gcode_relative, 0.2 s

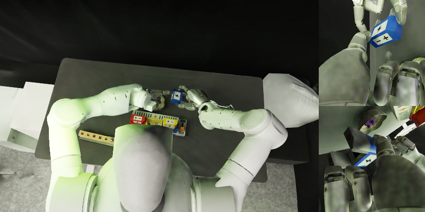R 491 -153 101, 22 61 -76, -97 20 -13, 66, tips -59 -52 202, -59 -134 201, -29 -73 101, -9 -77 96, 10 -85 87. L 495 -91 125, 2 -95 -31, 20 30 -93, 52, tips -51 66 198, -50 128 198, -23 80 98, -2 81 92, 15 86 84. Camera 33 -36 1199, 35 -1 -94, 1 -100 1

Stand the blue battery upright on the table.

T1 G91 G1 X0.0 Y0.0 Z0.0 A0.0 B0.0 C0.0 S23.0
T2 G91 G1 X-0.5 Y-14.9 Z-8.8 A-0.4 B-0.5 C1.0 S54.9
